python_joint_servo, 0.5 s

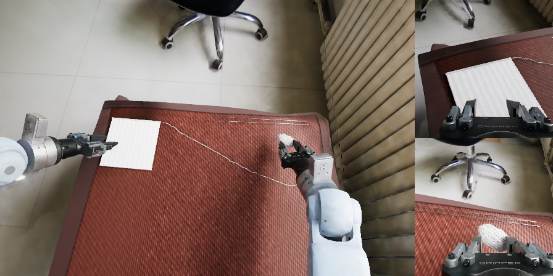R joints -37 61 21 65 19 -31 -16, 699 -378 65, 79 11 -61, 17 -98 4, 34. L joints -12 -49 72 -70 -97 22 -1, 665 150 71, 51 -41 -76, -42 -88 19, 46. Camera 365 -164 801, 41 3 -91, 7 -100 0
right.servo_j([-0.651, 1.064, 0.364, 1.139, 0.325, -0.536, -0.273])
right.gripper.move(0.034)
left.servo_j([-0.207, -0.857, 1.255, -1.221, -1.692, 0.376, -0.016])
left.gripper.move(0.046)

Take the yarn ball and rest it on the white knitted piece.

right.servo_j([-0.721, 1.025, 0.280, 1.240, 0.315, -0.426, -0.338])
right.gripper.move(0.000)
left.servo_j([-0.228, -0.858, 1.253, -1.158, -1.702, 0.439, 0.177])
left.gripper.move(0.048)
